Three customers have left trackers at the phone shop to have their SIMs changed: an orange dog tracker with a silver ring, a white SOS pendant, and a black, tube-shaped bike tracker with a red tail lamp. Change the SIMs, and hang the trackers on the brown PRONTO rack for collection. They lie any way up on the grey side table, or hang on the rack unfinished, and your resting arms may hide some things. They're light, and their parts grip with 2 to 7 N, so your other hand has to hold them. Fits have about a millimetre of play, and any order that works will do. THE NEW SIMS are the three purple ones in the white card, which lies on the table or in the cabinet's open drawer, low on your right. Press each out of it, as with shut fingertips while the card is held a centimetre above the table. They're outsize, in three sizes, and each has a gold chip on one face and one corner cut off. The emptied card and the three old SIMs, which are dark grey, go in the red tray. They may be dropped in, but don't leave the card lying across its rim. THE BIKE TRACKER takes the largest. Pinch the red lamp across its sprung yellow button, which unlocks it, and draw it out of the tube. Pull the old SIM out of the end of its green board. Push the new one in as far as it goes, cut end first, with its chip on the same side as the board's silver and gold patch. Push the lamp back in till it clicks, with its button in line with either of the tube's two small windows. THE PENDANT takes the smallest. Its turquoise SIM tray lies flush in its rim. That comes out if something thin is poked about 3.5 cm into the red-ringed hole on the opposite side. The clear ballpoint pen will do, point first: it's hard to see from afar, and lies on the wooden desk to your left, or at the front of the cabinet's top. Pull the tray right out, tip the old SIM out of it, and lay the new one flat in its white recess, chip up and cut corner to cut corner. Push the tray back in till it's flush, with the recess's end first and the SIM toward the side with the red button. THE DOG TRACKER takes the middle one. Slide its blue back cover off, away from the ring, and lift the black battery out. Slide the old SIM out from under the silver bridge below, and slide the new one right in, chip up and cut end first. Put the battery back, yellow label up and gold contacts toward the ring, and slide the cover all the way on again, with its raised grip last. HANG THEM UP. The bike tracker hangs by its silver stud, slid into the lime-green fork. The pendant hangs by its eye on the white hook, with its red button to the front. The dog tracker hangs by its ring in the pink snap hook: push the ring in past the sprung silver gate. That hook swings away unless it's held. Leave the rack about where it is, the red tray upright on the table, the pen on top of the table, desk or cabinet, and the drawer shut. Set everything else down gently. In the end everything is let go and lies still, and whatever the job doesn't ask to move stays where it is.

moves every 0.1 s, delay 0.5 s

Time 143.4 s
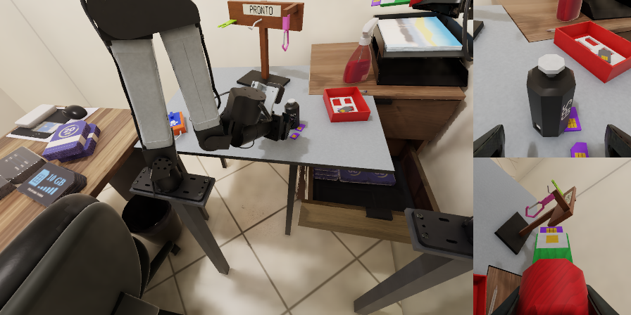C547 R590541382424521561524421557040 L523600372565534568575490434068

L500498502
hold
hold
hold
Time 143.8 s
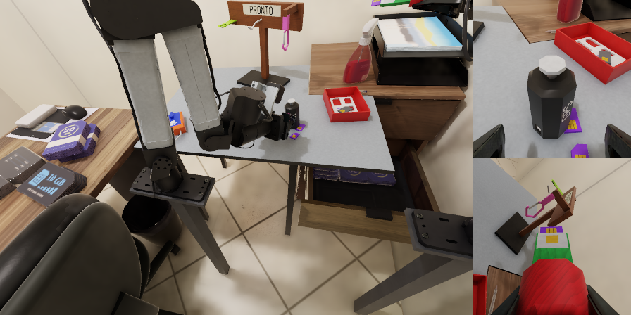C547 R590541382424521561524421557040 L523600373565533569575489434068

L505504508501499503500
L510508514501498505500
L511510515501498506500
L510509511500499504500
L508506509500500502500
L508505507
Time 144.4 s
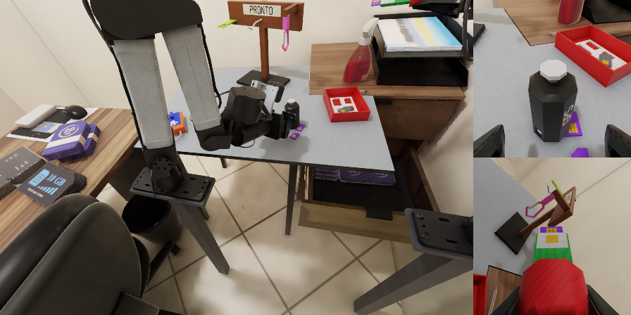C547 R590541382424521561524421557040 L523599373565532569575489435068

L506505504500502501500
L506505503
L506506502
L507505503
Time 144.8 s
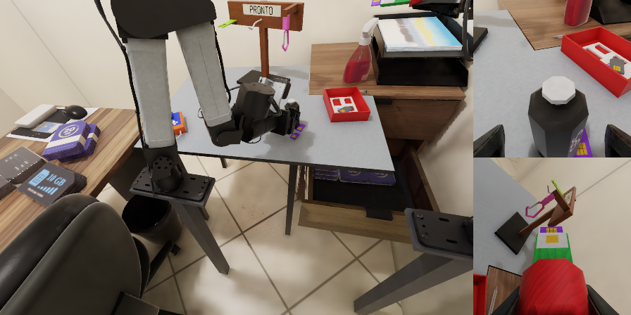C547 R590541382424521561524421557040 L527600379561533572577492437068

L508504503
L506505503
L505504500
L503503498
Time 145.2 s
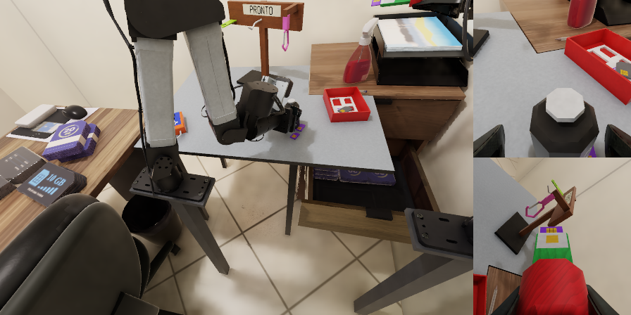C547 R590541382424521561524421557040 L528601381561533573578493438068

L502502498
L502503498
L502503498
L501502498
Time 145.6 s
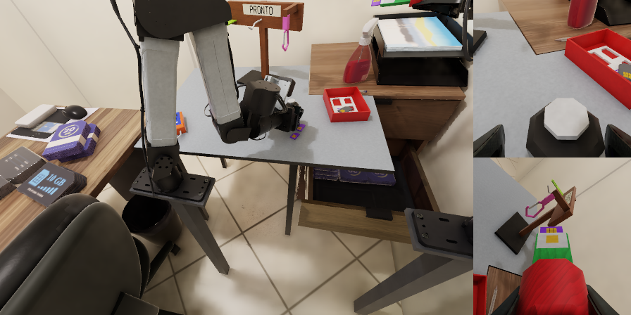C547 R590541382424521561524421557040 L530602383561533572578493438068

hold
hold
hold
hold
